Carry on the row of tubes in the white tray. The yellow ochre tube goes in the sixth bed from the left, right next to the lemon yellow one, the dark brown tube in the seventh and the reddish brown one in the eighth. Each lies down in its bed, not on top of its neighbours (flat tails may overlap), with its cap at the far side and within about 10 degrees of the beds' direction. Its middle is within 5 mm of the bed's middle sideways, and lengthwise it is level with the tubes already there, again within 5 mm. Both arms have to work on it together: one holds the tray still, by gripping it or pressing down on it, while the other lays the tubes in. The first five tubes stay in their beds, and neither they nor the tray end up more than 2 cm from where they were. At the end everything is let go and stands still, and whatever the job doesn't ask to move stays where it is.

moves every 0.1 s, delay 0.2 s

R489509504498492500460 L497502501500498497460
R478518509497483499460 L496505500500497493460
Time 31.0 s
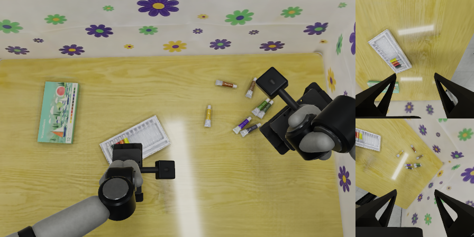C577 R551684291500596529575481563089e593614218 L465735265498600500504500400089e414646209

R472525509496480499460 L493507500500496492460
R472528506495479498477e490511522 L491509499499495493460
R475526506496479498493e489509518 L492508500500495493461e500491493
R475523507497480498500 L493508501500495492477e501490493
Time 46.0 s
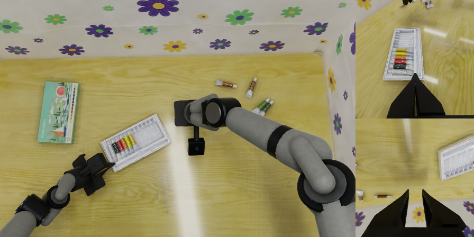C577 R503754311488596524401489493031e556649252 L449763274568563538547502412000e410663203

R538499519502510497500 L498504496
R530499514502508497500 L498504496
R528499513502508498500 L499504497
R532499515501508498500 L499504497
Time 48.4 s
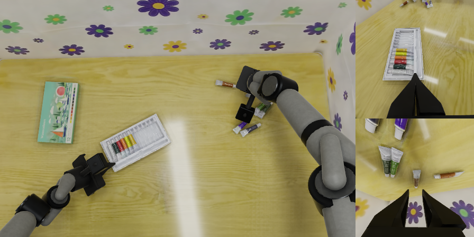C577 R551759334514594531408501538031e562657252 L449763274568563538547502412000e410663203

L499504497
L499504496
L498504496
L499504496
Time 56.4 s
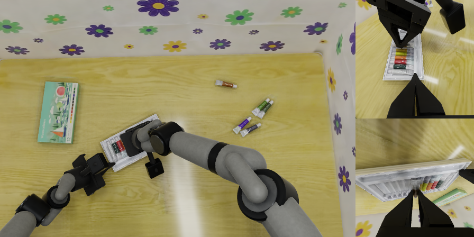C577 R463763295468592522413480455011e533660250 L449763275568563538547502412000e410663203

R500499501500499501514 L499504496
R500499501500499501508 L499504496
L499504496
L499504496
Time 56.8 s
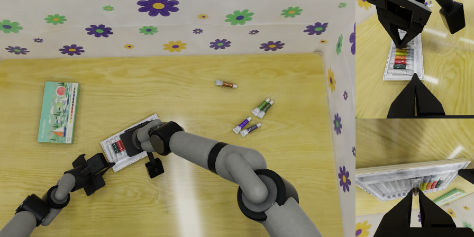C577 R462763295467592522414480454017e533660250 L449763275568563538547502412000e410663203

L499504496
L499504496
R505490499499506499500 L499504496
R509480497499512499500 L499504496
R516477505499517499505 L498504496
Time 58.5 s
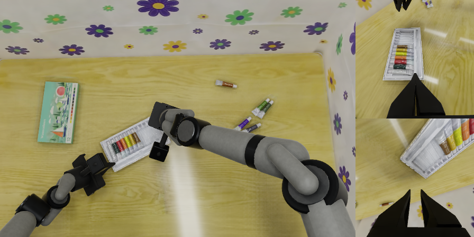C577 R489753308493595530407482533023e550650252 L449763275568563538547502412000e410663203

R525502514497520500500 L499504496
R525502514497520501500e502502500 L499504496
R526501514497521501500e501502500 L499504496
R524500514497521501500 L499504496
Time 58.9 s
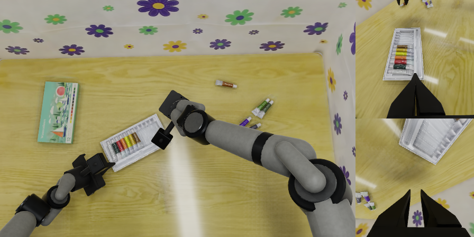C577 R498753313500596528420483558023e553652253 L449763275568563538547502412000e410663203

R524501514497521501500 L499504496
R525502513497521501500 L499504496
R526502512497520501500 L499504496
R525502512497520501500 L499504496
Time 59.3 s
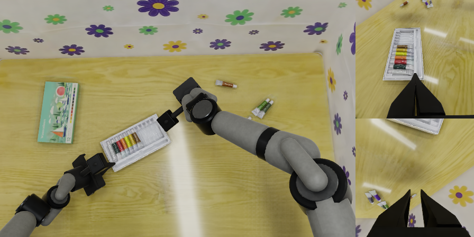C577 R506753319505597525437484576023e553652253 L449763275568563538547502412000e410663203

R525502513497521502500 L499504496
R524503512497521502500 L499504496
R523504510497520502500 L499504496
R521504510497520502500 L499504496
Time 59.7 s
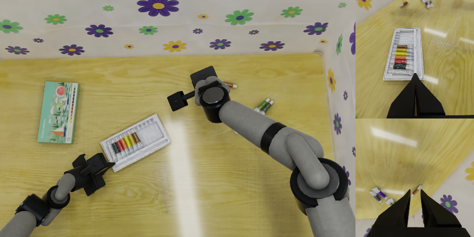C577 R517752325510597521462484591023e554655253 L449763275568563538547502412000e410663203

R519505510497520503500 L499504496
R510504504498512502500 L499504496
R508507501498510502500 L499504496
R508508503498512502500 L499504496
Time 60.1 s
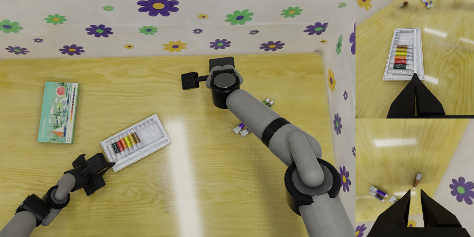C577 R528753332513598516491485599023e551658254 L449763275568563538547502412000e410663203

R511507505498513502500 L499504496
R506506501498507501500 L499504496
R500507499499505501500 L499504496
R499509499499506501500 L499504496
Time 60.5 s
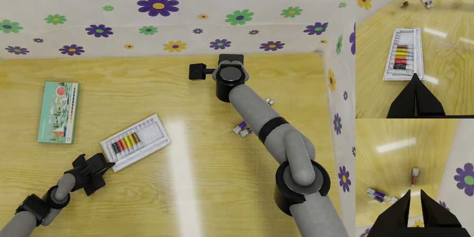C577 R533755334513598513507486599023e547661254 L449763275568563538547502412000e410663203

R499510499499506501500 L499504496
R499510497499506501500 L499504496
R497510497498505502500 L499504496
R498509498498506501500 L499504496
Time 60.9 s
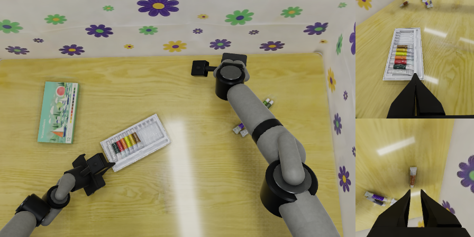C577 R534757335513598512515486598023e543663254 L449763275568563538547502412000e410663203

R500508497498505501500 L499504496
R499507496 L499504496
R501503497 L499504496
R502501498 L499504496
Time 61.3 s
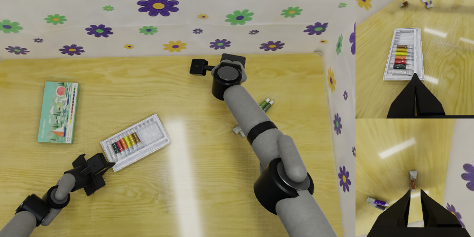C577 R533760335512599510521487597023e542666255 L449763275568563538547502412000e410663203

L499504496
L499504496
L499504496
L499504496
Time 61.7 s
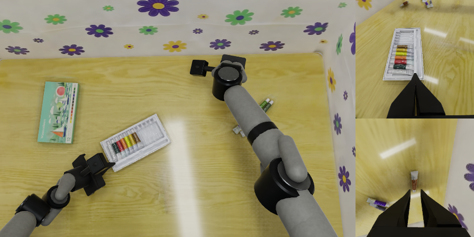C577 R533760335511599510521488597023e542666255 L449763275568563538547502412000e410663203

L499504496
L499504496
R499505500 L499504496
R499509500500501499500 L499504496
R499510499 L499504496
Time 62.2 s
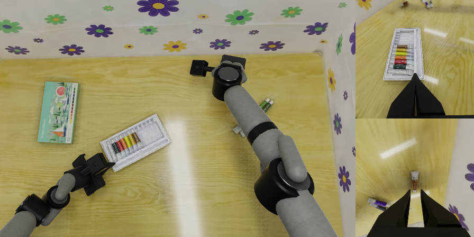C577 R533760335512599510522488597023e542667255 L449763275568563538547502412000e410663203

R500511497 L499504496
R501509499500501500500 L499504496
R501509499 L499504496
R500508498 L499504496
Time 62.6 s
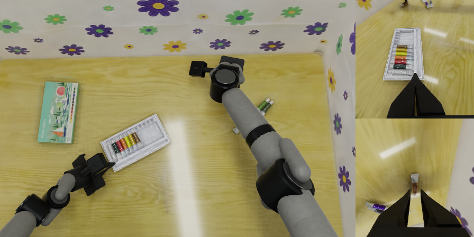C577 R532763335513599510523488597023e544671255 L449763275568563538547502412000e410663203

R500507498 L499504496
R500507500 L499504496
R499505500500501501484 L499504496
R499504498499500501484 L499504496
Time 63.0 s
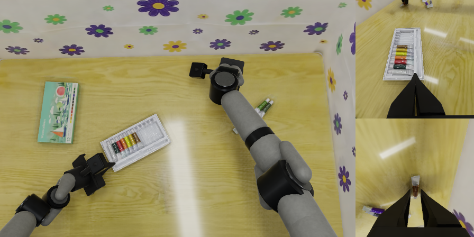C577 R533766335513599510523487596023e545674255 L449763275568563538547502412000e410663203

R499502499500500500493 L499504496
R498501499 L499504496
R498501499 L499504496
L499504496
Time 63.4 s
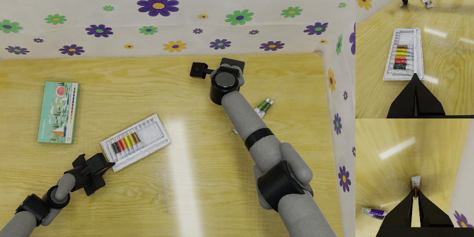C577 R533767335513599510524488596011e545675255 L449763275568563538547502412000e410663203

L499504496
L499504496
L499504496
L499504496
L499504496
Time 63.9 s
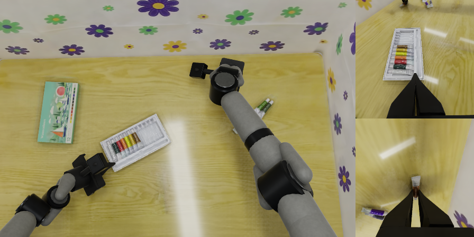C577 R533767335513599510524488596011e545675255 L449763275568563538547502412000e410663203

L499504496
L499504496
L499504496
R500489500500496500500 L499504496
R499478500500492500500 L499504496
R499471502502487500500 L499504496
R500465506505483499500 L499504496
R493472501504481499500 L499504496
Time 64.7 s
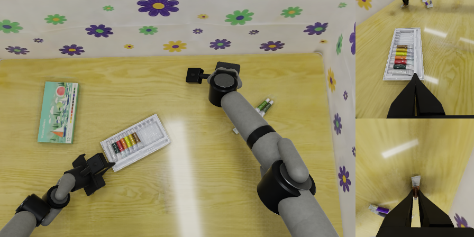C577 R530764331510599508515490598011e545669254 L449763275568563538547502412000e410663203

R489478498503481499500 L499504496
R483485493503481500500 L499504496
R481488492503481500500 L499504496
R481491492503480500500 L499504496
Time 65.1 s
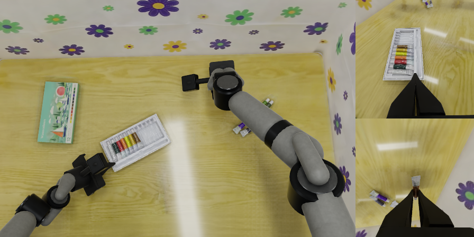C577 R525756329508599514488487598011e555661254 L449763275568563538547502412000e410663203

R481493493503480500500 L499504496
R481494493503480500500 L499504496
R480495492503480500500 L499504496
R479495492503480500500 L499504496
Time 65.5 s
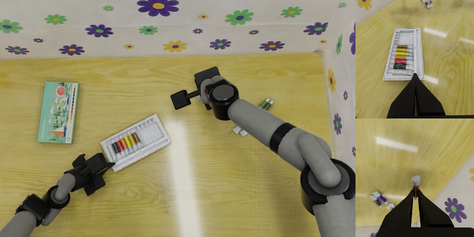C577 R516755324502599517462485591011e558658253 L449763275568563538547502412000e410663203

R478495492503480501500 L499504496
R478495492503480501500 L499504496
R478495491503480501500 L499504496
R478496491503480500500 L499504496
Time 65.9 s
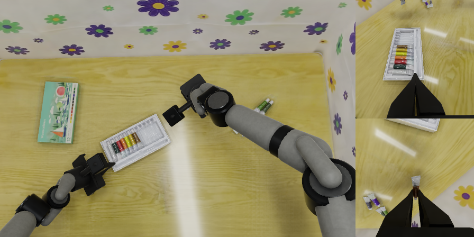C577 R507755319495598518438483577011e559656253 L449763275568563538547502412000e410663203

R477496490503479501500 L499504496
R475496490503479501500 L499504496
R476496490503480501500 L499504496
R476496490502480501500 L499504496
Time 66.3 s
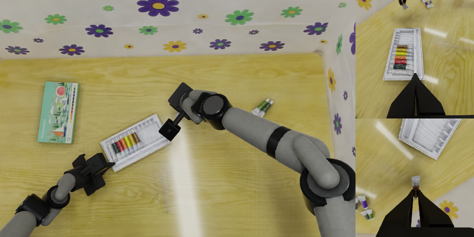C577 R498755314488598518420480556011e558656253 L449763275568563538547502412000e410663203

R477496491502480501500 L499504496
R477496491502480501500 L499504496
R475497489502480501500 L499504496
R475498489502479502500 L498504496
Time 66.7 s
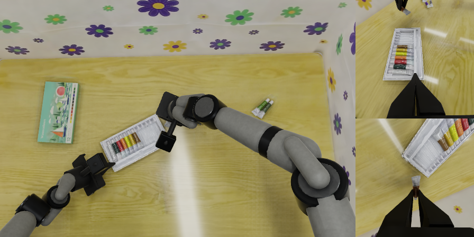C577 R489754309482597514407478531011e554656253 L449763275568563538547502412000e410663203

R474498488501479502500 L499504496
R474499488500480502500 L499504496
R473499487500480502500 L499504496
R473502486501480502500 L499504496
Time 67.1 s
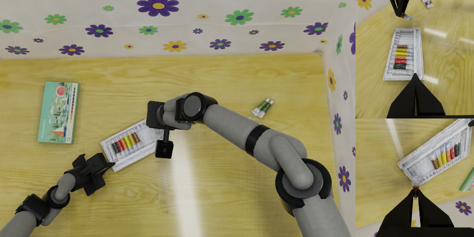C577 R480754304477597509403476502011e547657253 L449763275568563538547502412000e410663203

R474504486501480502500 L499504496
R483502491500488501500 L499504496
R485505492499490501500 L499504496
R487508493500488501500 L499504496
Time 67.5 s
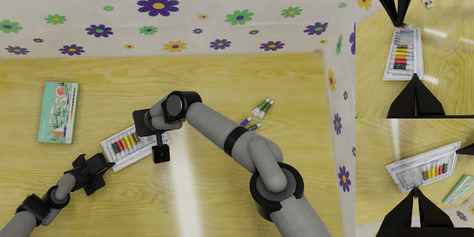C577 R472755300473596503406474477011e536661252 L449763275568563538547502412000e410663203

R487510491500488501500 L499504496
R487504491499492502500e482505495 L499504496
R491505494499495501500 L499504496
R498508498500495500500 L499504496
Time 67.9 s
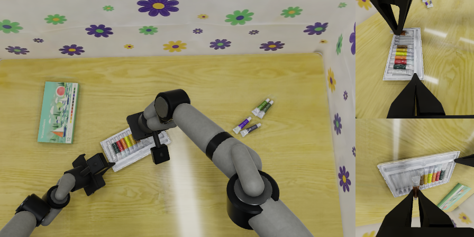C577 R467758298472596499411473464011e527664249 L449763275568563538547502412000e410663203

R501511498500496499500 L499504496
R502510497499496499500 L499504496
R503510500500497499500 L499504496
R503510500500497499500 L499504496
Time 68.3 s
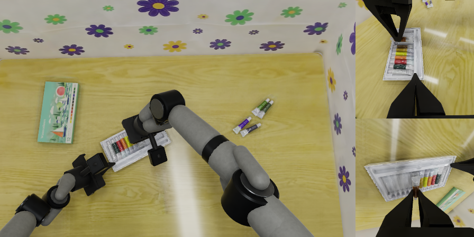C577 R465760296470595496414471458011e527668250 L449763275568563538547502412000e410663203

R503509499500497499500 L499504496
R501505500 L499504496
Re503508500 L499504496
Re503504500 L499504496
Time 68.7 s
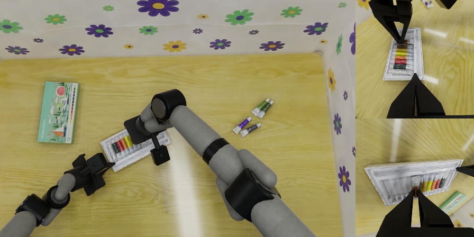C577 R466764296471596494415472455011e530675251 L449763275568563538547502412000e410663203

R502500502 L499504496
R503501502 L499504496
R503501501 L499504496
L499504496
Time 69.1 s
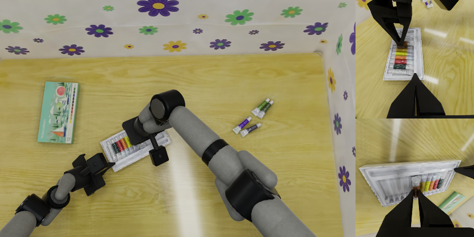C577 R465763296470595494416471454011e530676251 L449763275568563538547502412000e410663203

R502500501 L499504496
L499504496
L499504496
L499504496
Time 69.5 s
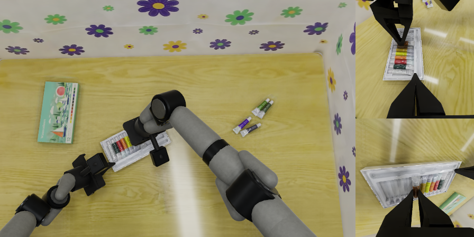C577 R465764295471595494416471455011e530676251 L449763275568563538547502412000e410663203

L499504496
R500498503 L499504496
R501498505 L499504496
R499499502 L499504496
